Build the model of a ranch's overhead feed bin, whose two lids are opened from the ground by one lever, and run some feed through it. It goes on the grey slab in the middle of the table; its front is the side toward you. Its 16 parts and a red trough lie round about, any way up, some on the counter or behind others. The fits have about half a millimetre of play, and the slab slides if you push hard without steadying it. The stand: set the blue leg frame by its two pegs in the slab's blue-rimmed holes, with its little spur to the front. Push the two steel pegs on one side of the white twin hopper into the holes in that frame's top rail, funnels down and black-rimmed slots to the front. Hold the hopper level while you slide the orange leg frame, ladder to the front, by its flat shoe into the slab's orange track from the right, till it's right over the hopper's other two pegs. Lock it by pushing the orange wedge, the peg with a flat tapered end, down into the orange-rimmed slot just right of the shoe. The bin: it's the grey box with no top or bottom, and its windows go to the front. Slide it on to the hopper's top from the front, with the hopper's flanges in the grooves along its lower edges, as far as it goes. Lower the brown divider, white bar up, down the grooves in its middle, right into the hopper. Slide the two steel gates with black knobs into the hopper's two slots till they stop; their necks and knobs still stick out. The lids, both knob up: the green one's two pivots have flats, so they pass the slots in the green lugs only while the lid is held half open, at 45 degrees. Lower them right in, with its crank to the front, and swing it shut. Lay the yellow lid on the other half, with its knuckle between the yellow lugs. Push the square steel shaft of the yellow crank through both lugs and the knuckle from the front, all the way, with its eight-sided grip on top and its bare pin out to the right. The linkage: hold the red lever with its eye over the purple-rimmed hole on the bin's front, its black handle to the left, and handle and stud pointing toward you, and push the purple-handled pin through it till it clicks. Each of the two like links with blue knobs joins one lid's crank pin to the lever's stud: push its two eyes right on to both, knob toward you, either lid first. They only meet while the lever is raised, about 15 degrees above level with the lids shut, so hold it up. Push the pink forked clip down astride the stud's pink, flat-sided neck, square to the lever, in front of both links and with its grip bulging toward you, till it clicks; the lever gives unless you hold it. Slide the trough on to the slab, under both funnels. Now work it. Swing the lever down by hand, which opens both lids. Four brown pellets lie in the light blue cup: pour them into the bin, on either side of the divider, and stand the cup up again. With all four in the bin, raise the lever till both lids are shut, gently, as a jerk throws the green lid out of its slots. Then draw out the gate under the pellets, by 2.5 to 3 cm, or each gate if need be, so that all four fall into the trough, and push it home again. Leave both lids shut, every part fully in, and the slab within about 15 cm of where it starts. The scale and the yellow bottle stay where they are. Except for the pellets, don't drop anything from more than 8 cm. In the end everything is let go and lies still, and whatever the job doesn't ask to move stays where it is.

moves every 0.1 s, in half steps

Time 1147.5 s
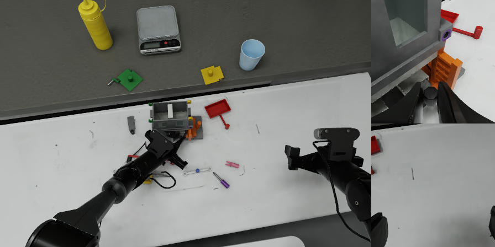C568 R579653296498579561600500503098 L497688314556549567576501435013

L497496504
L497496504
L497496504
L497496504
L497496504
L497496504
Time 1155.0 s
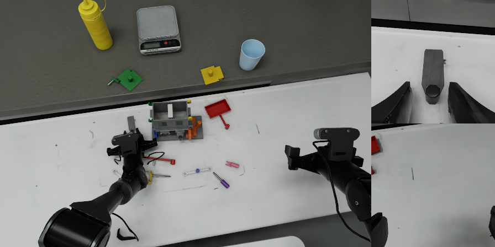C568 R579653296498579561600500503098 L453699322478550584597501525033

L502494502
L502494502
L502494502
L502494502
L500494500
L500494500
L500494500
L500494500
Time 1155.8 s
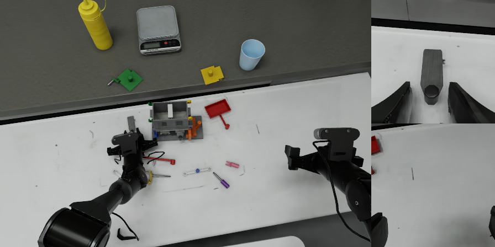C568 R579653296498579561600500503098 L453699322479550584597500524033

L500496500
hold
hold
hold
L500500500500500500467
L500500500500500500467
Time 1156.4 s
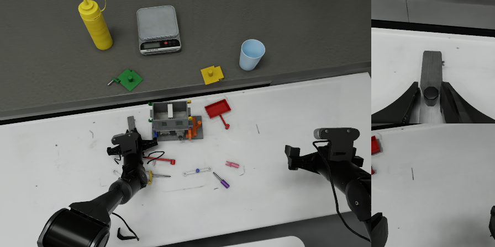C568 R579653296498579561600500503098 L453698322479550584597500524015

L500500500500500500482
L500500500500500500488
L500500500500500500488
L500500500500500500488
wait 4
L500490500
L500480500
L501470496
